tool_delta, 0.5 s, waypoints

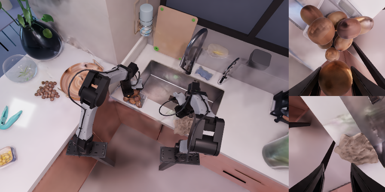R 228 903 355, -14 99 7, 89 10 44, 43. L -87 965 518, 1 100 0, 29 0 -96, 45. Camera 1094, 2 89 46, 100 -2 0

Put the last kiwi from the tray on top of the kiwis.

R503502498499501500499 L501497505501500502498
